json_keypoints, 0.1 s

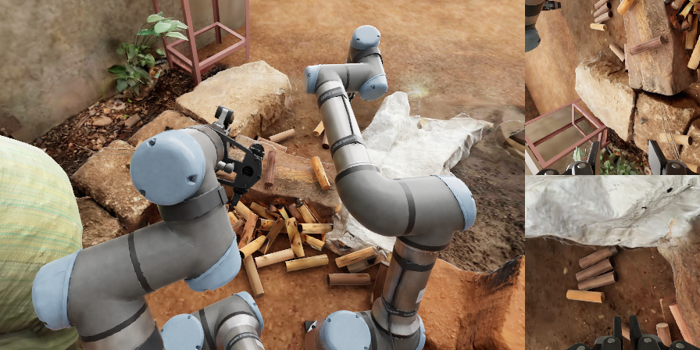R 746 -328 345, 24 -14 -96, -79 55 -28, 11. L 316 91 628, 73 -10 -68, -59 40 -70, 46. Camera -103 31 1100, 57 -4 -82, -3 -100 3
{"right": {"points": [716.2, -312.1, 460.6, 757.7, -336.8, 349.6, 733.4, -320.0, 341.1]}, "left": {"points": [227.8, 102.4, 708.8, 295.9, 104.4, 604.5, 335.2, 77.5, 650.8]}}

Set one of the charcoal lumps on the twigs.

{"right": {"points": [713.7, -315.4, 463.0, 755.6, -340.5, 352.3, 731.7, -323.8, 343.7]}, "left": {"points": [227.8, 102.5, 708.6, 295.9, 104.6, 604.3, 335.4, 77.5, 650.9]}}
